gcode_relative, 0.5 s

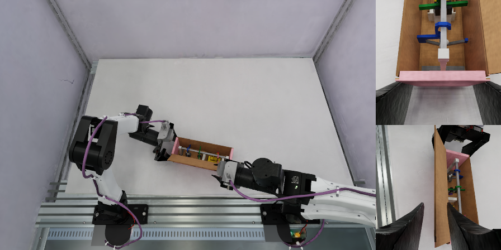R 107 -39 166, 34 88 -32, 91 -22 35, 31. L 239 103 36, -21 -90 -39, -97 23 1, 78. Camera -167 21 946, 50 4 -87, 0 -100 -4

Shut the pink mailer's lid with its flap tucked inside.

T1 G91 G1 X0.9 Y-1.0 Z-3.2 A-0.2 B0.4 C0.1 S29.6
T2 G91 G1 X0.0 Y0.0 Z0.0 A0.0 B0.0 C0.0 S67.5
